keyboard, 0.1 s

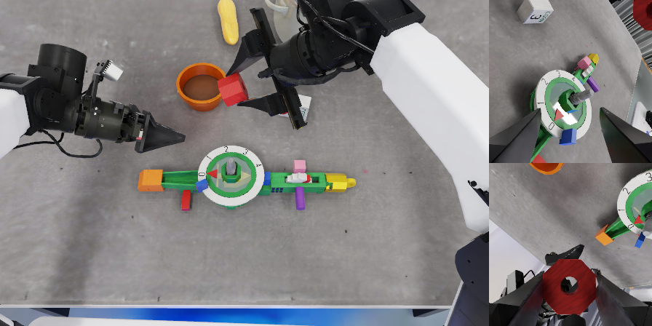R -3 475 372, -69 71 14, 36 51 -78, 40. L -107 559 342, 86 49 9, 45 -67 -59, 50. Camera 706, 1 89 46, 100 -2 0

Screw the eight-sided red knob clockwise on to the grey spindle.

R> a1 f4 s3 i2 q1 l3 x40 L> a1 f2 s1 k3 q2 j1 x4
